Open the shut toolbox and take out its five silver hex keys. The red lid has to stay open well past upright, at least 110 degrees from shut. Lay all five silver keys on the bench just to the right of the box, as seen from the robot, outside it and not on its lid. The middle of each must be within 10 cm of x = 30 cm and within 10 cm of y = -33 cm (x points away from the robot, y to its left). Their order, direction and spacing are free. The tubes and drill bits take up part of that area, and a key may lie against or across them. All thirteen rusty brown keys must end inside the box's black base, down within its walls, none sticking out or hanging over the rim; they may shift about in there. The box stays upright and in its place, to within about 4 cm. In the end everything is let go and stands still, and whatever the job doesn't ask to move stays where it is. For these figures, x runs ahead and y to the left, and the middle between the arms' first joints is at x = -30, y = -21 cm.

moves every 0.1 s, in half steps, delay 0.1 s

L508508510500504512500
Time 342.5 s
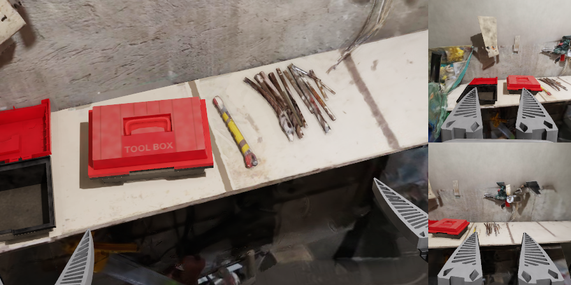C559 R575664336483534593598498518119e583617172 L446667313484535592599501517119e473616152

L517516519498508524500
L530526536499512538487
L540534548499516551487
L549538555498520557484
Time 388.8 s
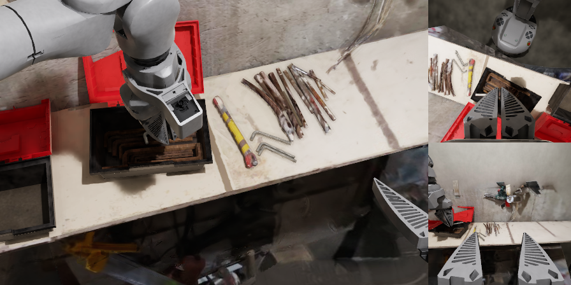C559 R575664336483534593598498518119e583617172 L486696370502600508421506439005e438574301

L572504484499436494495e546484518
L574506482499436494495e555480520
L570494496503436496495
L572496492501436494495
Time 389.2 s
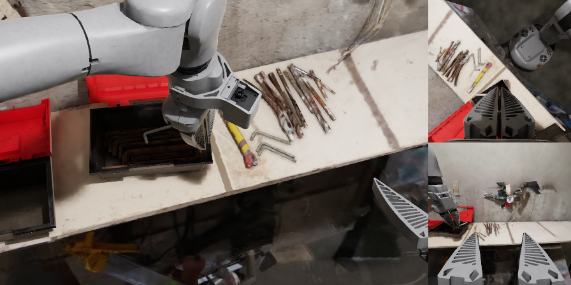C559 R575664336483534593598498518119e583617172 L500696367504600508459509409005e445573304

L565516487497440493495
L555530485497444495495
L535560488494468501495e558542514
L518588487489492504495e561544511
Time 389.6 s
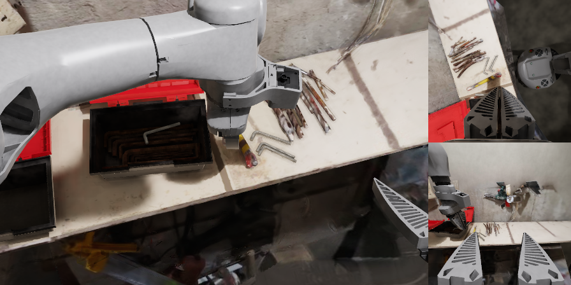C559 R575664336483534593598498518119e583617172 L513700365504600508500508400005e456580307

L511582496491502503495
L509570495494502501495
L503550496
L503536496
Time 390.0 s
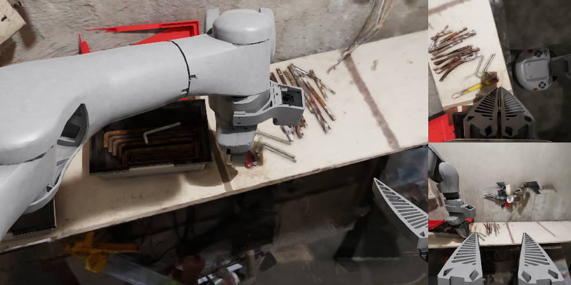C559 R575664336483534593598498518119e583617172 L514712365503600504501504400005e463586309

L500520498498502502514
L500510500500502502510
L500504500500502500508
hold
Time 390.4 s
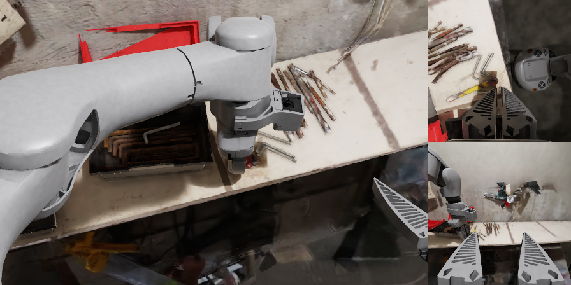C559 R575664336483534593598498518119e583617172 L514715365502600502500502400014e465588309

hold
hold
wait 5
L500480500
L500460500
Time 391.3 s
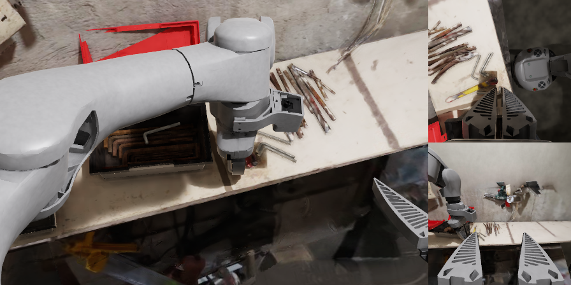C559 R575664336483534593598498518119e583617172 L514715365503600503499503400014e465588309

L491424505
L486398510
L445420535510480500500
L410452553521462498500
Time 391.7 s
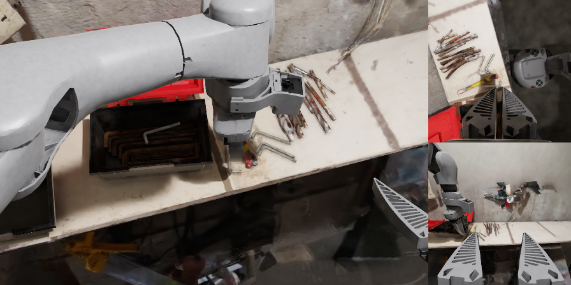C559 R575664336483534593598498518119e583617172 L511702366502600504501504400014e460581308

L385484555521456498500
L382500551519456497500e424512481
L389512542514462498500e438516481
L395510543514468498500
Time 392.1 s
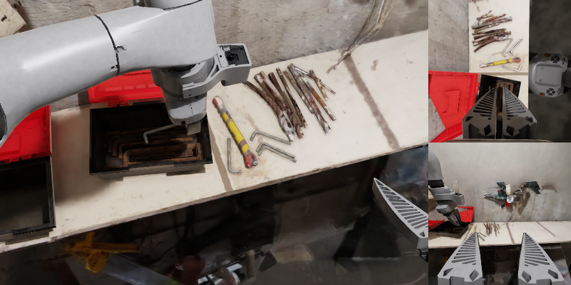C559 R575664336483534593598498518119e583617172 L491698378501598519529518406014e445581305

L425522522506482499500
L447534501500492500500
L476520500
L490506500e498492500
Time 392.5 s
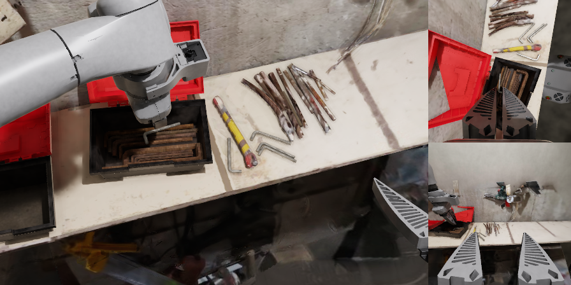C559 R575664336483534593598498518119e583617172 L477702382499597524539523411014e438584302

Le504488501
L501492506
L504496503
hold
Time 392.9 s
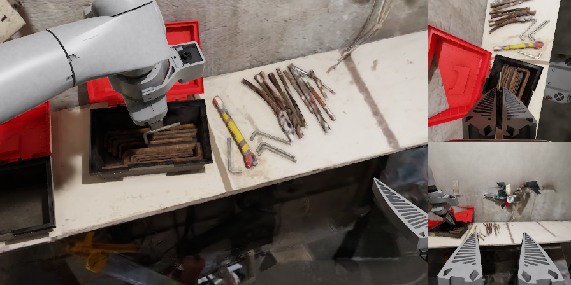C559 R575664336483534593598498518119e583617172 L476702382499597524539523411014e438584302

hold
hold
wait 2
L495516505496506501496
L493532507491514503500
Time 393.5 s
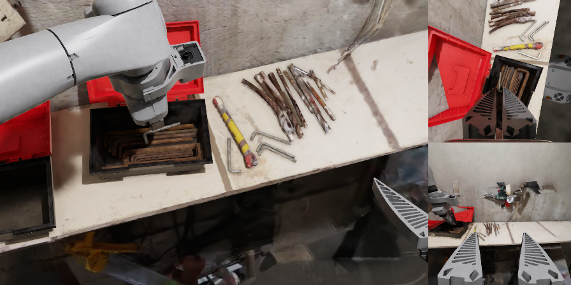C559 R575664336483534593598498518119e583617172 L476703382499597523539522410013e438584302

L494540511496510501500
L500544514
L499540504
L500528500
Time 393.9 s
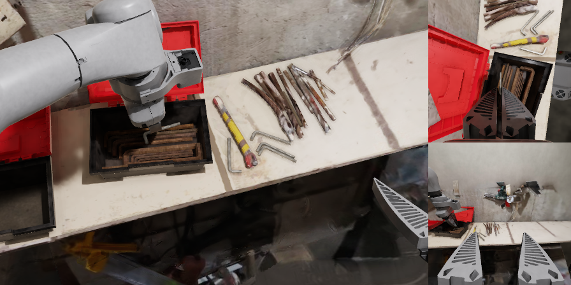C559 R575664336483534593598498518119e583617172 L475711384500598521534520408010e442586304

L498518502
L498518502
L498516500
L498514500
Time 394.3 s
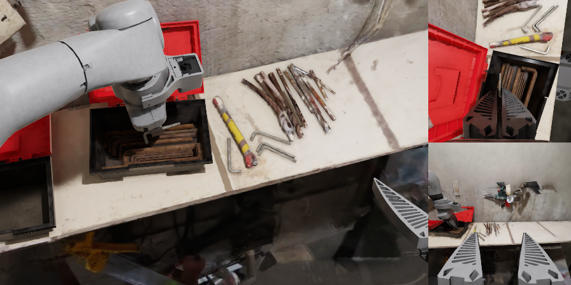C559 R575664336483534593598498518119e583617172 L476713385500598521534520408010e443588304

L496508499
L496506499
L496504497
L496504497
L496504497500502502490
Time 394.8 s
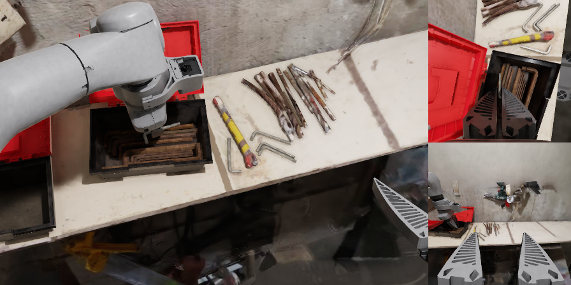C559 R575664336483534593598498518119e583617172 L476714385500598521534520408010e444588304

L496504499500502502490
hold
hold
L499502496
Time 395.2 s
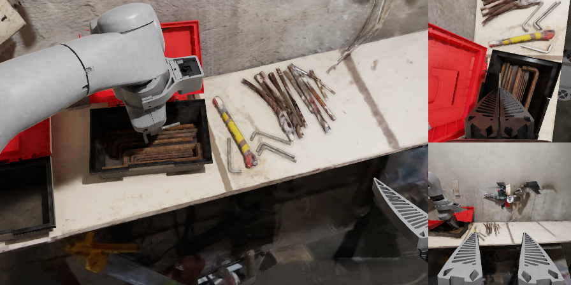C559 R575664336483534593598498518119e583617172 L475714385499598521534520408000e444588304

L499502496
L498502498
L498502498
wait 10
L498502498498500500514
L498502498498500500511
L498502498500500500509
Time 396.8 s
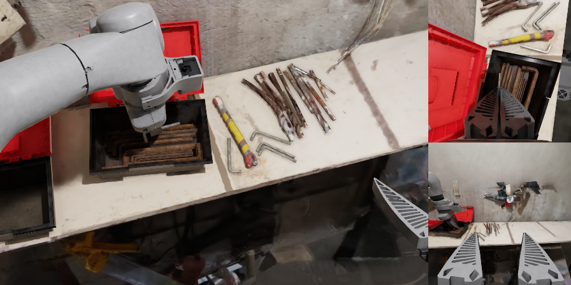C559 R575664336483534593598498518119e583617172 L475714385500598521534520408005e444588304

hold
hold
hold
L498504500
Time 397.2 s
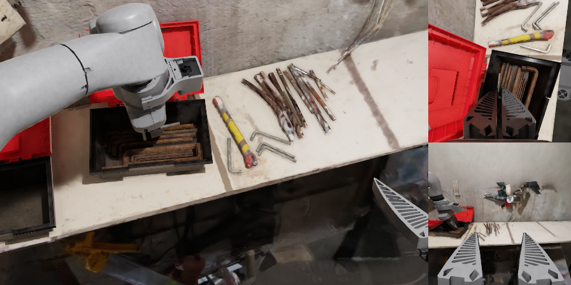C559 R575664336483534593598498518119e583617172 L475714385500598521533520408009e444588304

L498504500
L500506500
L500506498
L502506498
L502504498
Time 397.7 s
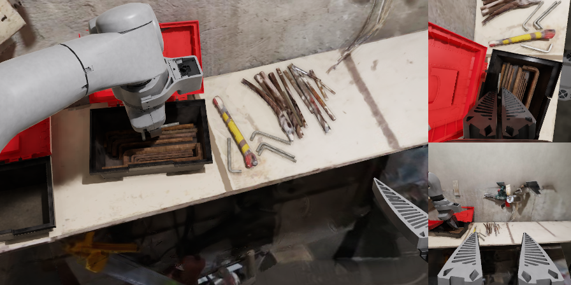C559 R575664336483534593598498518119e583617172 L475715386499598521534520408009e444588305

L500504498
L501504496
L503504496
L502504498
L502504498
L501504496
L503504496
L503504496
L503504496
L503504496
L503504496
L503504496
L503504496
L501490496
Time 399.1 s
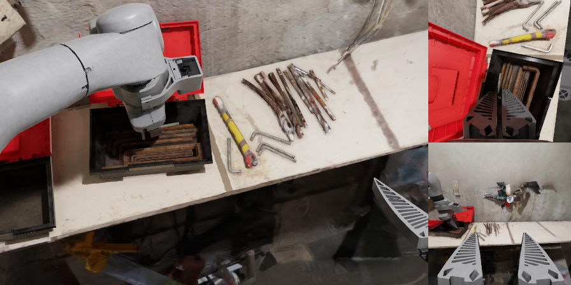C559 R575664336483534593598498518119e583617172 L475715386499598521533520408009e444588304

L501478494
L499476494498512502500
L498480498497524504500
L501482504499546506500
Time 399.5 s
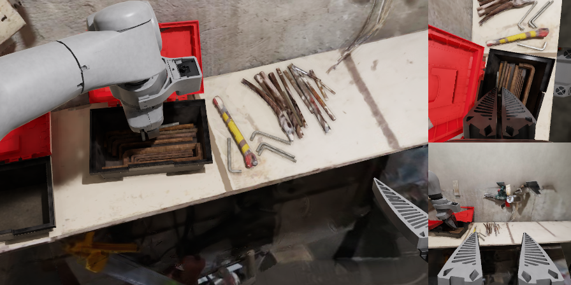C559 R575664336483534593598498518119e583617172 L474713384499598519528519406009e443586304

L501482504499562508500
L502482502497566508500
L502482502497568508500
L500484500497568508500
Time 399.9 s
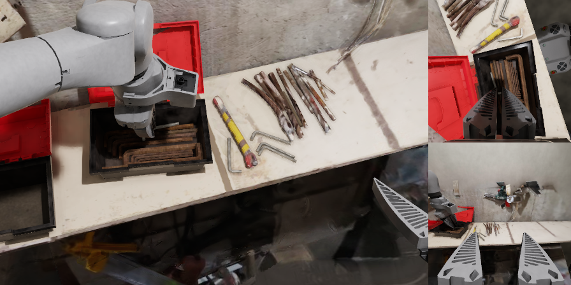C559 R575664336483534593598498518119e583617172 L473711383501599516479516404009e442581304

L500486498497568508500
L498488498497568508500
L498488498496568510500
L499490496496568510500
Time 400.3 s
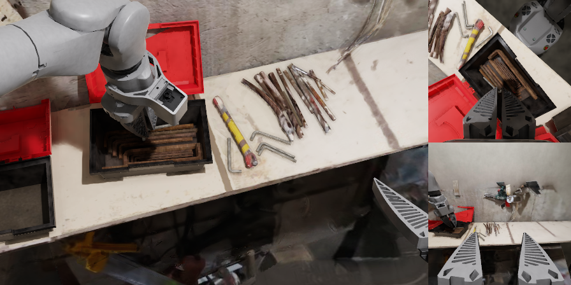C559 R575664336483534593598498518119e583617172 L472710383501599513436511424009e444579304

L501490494496568510500
L503490494496568510500
L503490494494566509500
L503492496495552505500
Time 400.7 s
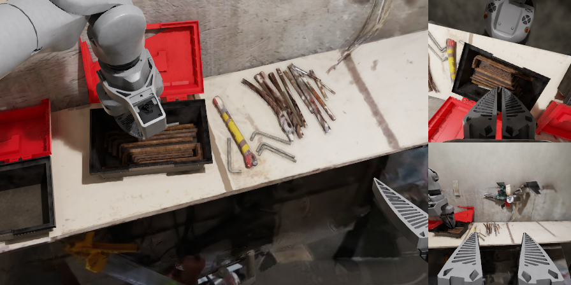C559 R575664336483534593598498518119e583617172 L471708382499599510407503463009e449579306

L505496495497540504500
L505498495498522502500
L507496497498508500500
L506498499
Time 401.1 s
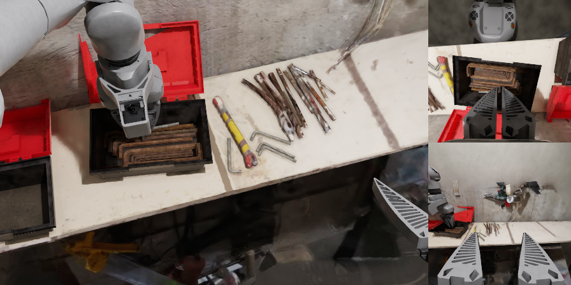C559 R575664336483534593598498518119e583617172 L471708381499600509402501479009e455579307

L506500499
L504500499
L504500499
hold
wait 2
